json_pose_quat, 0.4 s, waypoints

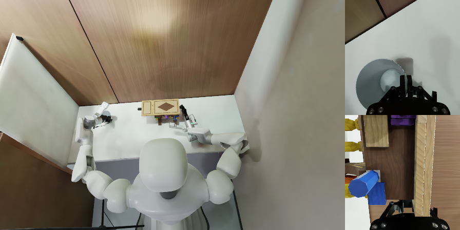R 631 -129 148, 97 23 0, 0 1 100, 14. L 628 440 87, 61 -23 -76, -50 -85 -14, 4. Camera -136 -29 1298, 52 -2 -85, -7 -100 -3
{"right": {"position": [0.631, -0.129, 0.148], "rotation": [0.442, 0.437, 0.554, 0.553], "gripper": 0.014}, "left": {"position": [0.628, 0.440, 0.087], "rotation": [0.025, 0.898, -0.269, 0.347], "gripper": 0.004}}

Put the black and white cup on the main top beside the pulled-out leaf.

{"right": {"rotation": [0.442, 0.437, 0.555, 0.553], "gripper": 0.000}, "left": {"position": [0.628, 0.441, 0.099], "gripper": 0.001}}
